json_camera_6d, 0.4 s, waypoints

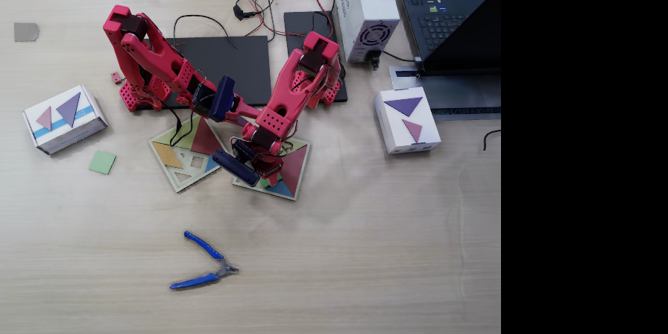R 5 -90 665, 76 41 50, -58 9 81, 56. L 29 7 638, 4 29 96, -48 -83 28, 39. Camera 622, 1 -34 -94
{"right": {"position": [0.005, -0.090, 0.665], "rotation": [-0.288, 0.906, -0.309, -0.582, 0.090, 0.808], "gripper": 0.056}, "left": {"position": [0.029, 0.007, 0.638], "rotation": [-0.876, 0.471, -0.106, -0.481, -0.832, 0.275], "gripper": 0.039}}

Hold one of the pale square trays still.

{"right": {"position": [0.005, -0.090, 0.665], "rotation": [-0.288, 0.906, -0.309, -0.581, 0.091, 0.809], "gripper": 0.057}, "left": {"position": [0.029, 0.005, 0.637], "rotation": [-0.878, 0.467, -0.107, -0.478, -0.834, 0.277], "gripper": 0.061}}
